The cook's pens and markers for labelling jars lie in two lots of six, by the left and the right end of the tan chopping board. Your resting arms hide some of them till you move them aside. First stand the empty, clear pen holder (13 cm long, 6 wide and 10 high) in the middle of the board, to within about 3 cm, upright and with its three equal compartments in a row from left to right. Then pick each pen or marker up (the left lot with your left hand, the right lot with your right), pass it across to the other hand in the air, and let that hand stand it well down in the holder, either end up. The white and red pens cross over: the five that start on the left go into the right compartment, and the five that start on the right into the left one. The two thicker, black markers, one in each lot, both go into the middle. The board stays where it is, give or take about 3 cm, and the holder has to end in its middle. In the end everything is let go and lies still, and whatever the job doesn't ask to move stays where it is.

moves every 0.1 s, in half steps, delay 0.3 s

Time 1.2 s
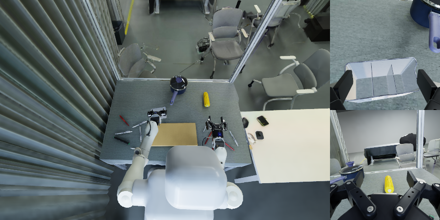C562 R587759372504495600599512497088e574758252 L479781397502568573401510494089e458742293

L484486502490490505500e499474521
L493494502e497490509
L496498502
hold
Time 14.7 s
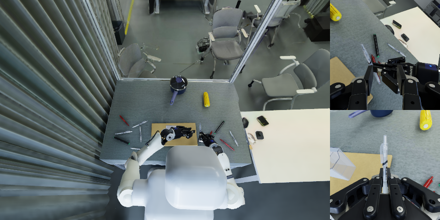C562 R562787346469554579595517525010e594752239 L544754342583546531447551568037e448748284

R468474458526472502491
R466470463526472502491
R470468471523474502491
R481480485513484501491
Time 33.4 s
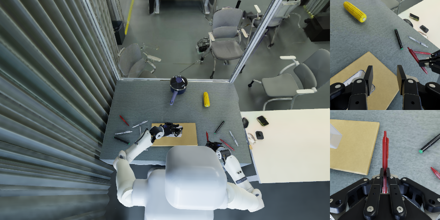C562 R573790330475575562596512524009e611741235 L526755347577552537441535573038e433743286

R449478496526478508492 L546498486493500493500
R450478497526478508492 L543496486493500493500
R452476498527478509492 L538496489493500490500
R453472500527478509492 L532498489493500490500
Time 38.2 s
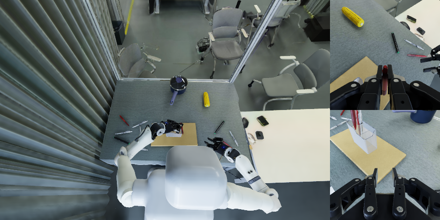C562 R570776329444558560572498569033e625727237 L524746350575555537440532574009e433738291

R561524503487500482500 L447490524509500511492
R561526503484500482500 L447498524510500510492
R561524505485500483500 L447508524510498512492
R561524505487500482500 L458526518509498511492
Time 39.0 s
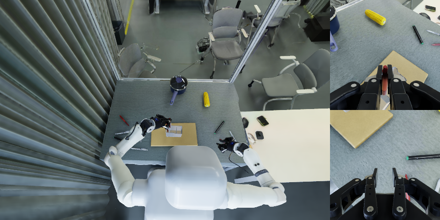C562 R595789328462582543571496570033e629720245 L505746358566560545437511577009e421732290

R561522505487500482500 L500558497
R557526504485500483500 L500558497
R547526506487500485500 L500554497
R527514506493502490500e499490527 L501536499
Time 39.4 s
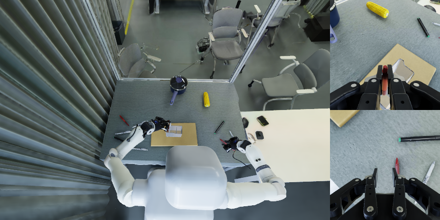C562 R608795328474591533570495571033e629719250 L503757358565561545437510577009e421735287

R521514506493500490500e501488528 L501530499
R528516505490500488500 L501532499
R519512507493500490500 L500530497
R510514504493500490500 L501524499
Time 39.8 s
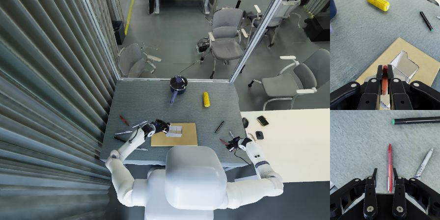C562 R616800328483595525570494571033e628719256 L503766358565561545437510577009e422737285

R509516503491500489500 L500520500
R504514504493500490500e496494527 L501518499
R502508504494500495500e499486524 L500514500
R506504505496500493500 L501514499
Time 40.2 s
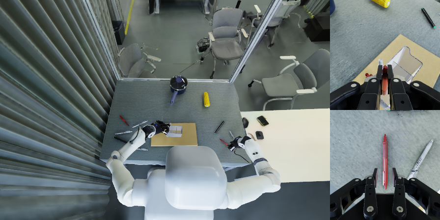C562 R620804328491598518570493571033e627719260 L503771358565561545437510577009e423738284

R503508506496500493500 L500516500
R499514504494500495500 L501516499
R499508504 L501510499
Re503490508 L501504499
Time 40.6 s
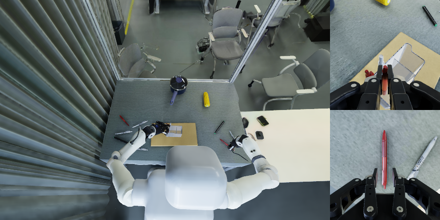C562 R621806328496599513569493572033e626719264 L503774358565561545437510577009e423739283

Re506488505
R504496504
R500496503
hold
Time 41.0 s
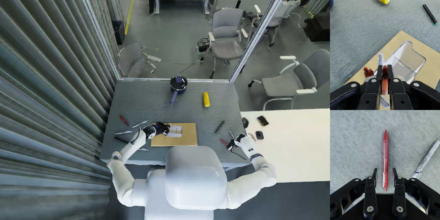C562 R621808328498599510569494572033e625720266 L503776358565561545437510577009e423740283

hold
hold
hold
hold
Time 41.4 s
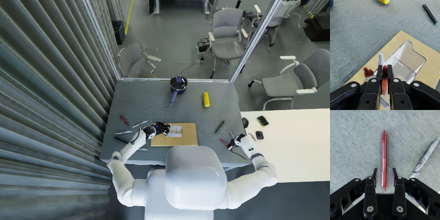C562 R621808328498599511569493572033e625719266 L503776358565561545437510577009e423740283

hold
R500510500 L500500500500500500515
R500520500 L500500500500500500515
R500524500 L496486499500500500512
R499524499 L491470495
R499516499500498500481 L489460495
R497510500500498500481e500492511 L489458495
R499506499500500500473e503488511 L494458495498498496500
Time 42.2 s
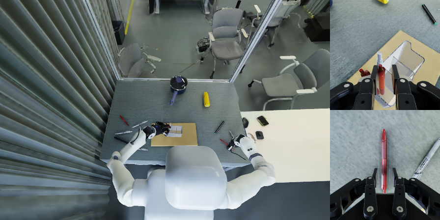C562 R621812328498599511569493572033e624720268 L503774357565561544437511577022e422739283

R504500501500500497483 L500458492497498492500
R501482501500500500492 L510462490496500493516
R500464500500500500492 L517466488496500493516
R489446503507500507492 L527468489496500493510
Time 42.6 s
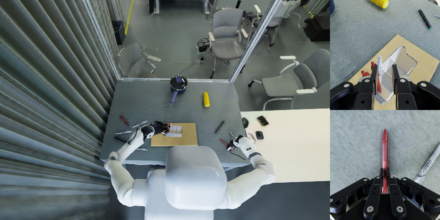C562 R621813328498599511569493572009e624719269 L502767355566561544437513577022e420738283

R475440504515500514492 L531472488496500493500
R462450500516500518492 L534476488495500490500
R449460496516500518492 L536480488494500492500
R442468495515500517492 L536484488494500492500
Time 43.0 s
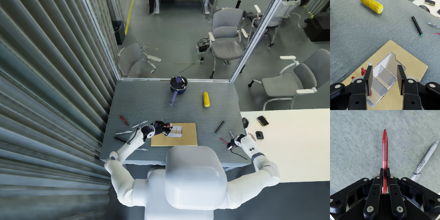C562 R618805328495599515569493572009e627715266 L506761353569559542438519576038e421738283

R439472495515500517492 L539484488494500492500
R436476497515500517492 L539486488496500493500
R435480496513500518492 L541488486496500493500
R432482496515500519492 L539490488494500492500
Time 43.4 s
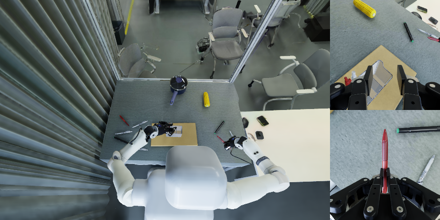C562 R607796329482595526570494571009e631711260 L513758350572557540439526575038e425740284

R435482496515500517492 L539492488494500492500
R433484495515500517492 L539494488494500492500
R431484498516500518492 L539494488494500492500
R432486496515498517492 L539496488494500492500
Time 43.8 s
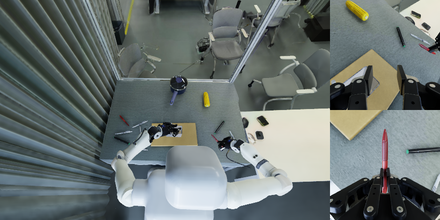C562 R593792329470588537571495570009e632710256 L521756348575554538440532573038e430742285

R431486498513498518492 L541496489493500493500
R429484499515500519492 L539498488493500493500
R429482499516500518492 L541496489494500492500
R431480498515500517492 L539496490494500492500
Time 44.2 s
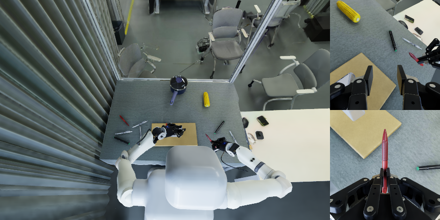C562 R579788329460579546572496569009e632712254 L529755346578551536442538572038e436744286

R431478500513500518492 L538498489493500493500
R434476503515498519492 L535498489493500493500
R435474505516500518492 L532498489494500492500
R439470506516500518492 L528498491496500493500
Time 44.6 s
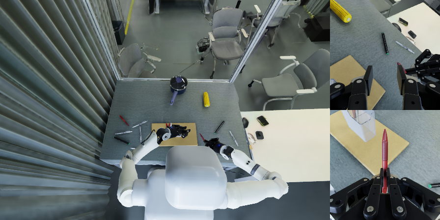C562 R565784329451567555573497569009e630716253 L537754344581549534444544570038e441746286

R445468506513500518492 L522500494496500496500
R470480505509500511492 L514498497
R478482506510500510492 L504498498
R480478509512500511492
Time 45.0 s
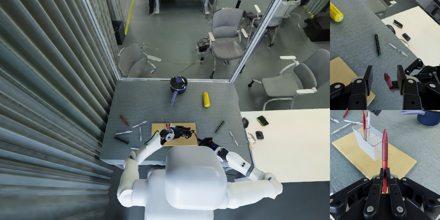C562 R553778331443554562573499569009e627721253 L543754342583546532446550568038e446747285

R483482506509500511492
R489484506504500507492
R492484506
R492484506
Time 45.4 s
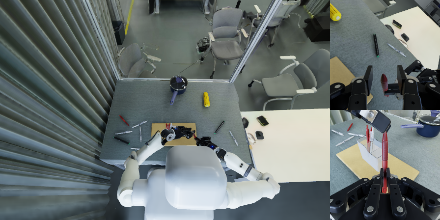C562 R548773332439544565573500568009e626724253 L544754341583546531447550568038e447747285

R493486507
R495488506
R496486507
R495484509
